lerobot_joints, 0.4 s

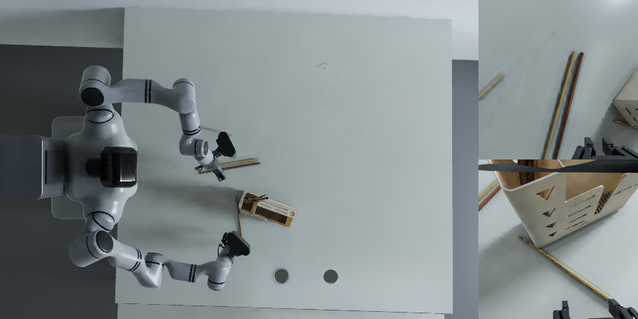R joints 35 105 -69 -50 -144 -79 123, 416 -291 52, 20 22 -95, 70 -71 -2, 59. L joints -86 -96 176 76 109 32 57, 367 -29 85, 26 -28 -92, 40 -84 37, 18. Camera 363 2 1999, 4 1 -100, 100 0 4
{"right_j1.pos": 35.1, "right_j2.pos": 105.3, "right_j3.pos": -69.1, "right_j4.pos": -50.4, "right_j5.pos": -144.1, "right_j6.pos": -79.2, "right_j7.pos": 123.3, "right_grip.pos": 95, "left_j1.pos": -86.5, "left_j2.pos": -96.4, "left_j3.pos": 175.8, "left_j4.pos": 76.1, "left_j5.pos": 109.4, "left_j6.pos": 32.0, "left_j7.pos": 56.8, "left_grip.pos": 28}

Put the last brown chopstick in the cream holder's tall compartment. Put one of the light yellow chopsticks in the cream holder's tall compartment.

{"right_j1.pos": 35.3, "right_j2.pos": 106.3, "right_j3.pos": -67.5, "right_j4.pos": -47.7, "right_j5.pos": -144.2, "right_j6.pos": -74.5, "right_j7.pos": 125.1, "right_grip.pos": 97, "left_j1.pos": -91.6, "left_j2.pos": -112.9, "left_j3.pos": 174.0, "left_j4.pos": 60.8, "left_j5.pos": 105.0, "left_j6.pos": 48.9, "left_j7.pos": 76.2, "left_grip.pos": 29}
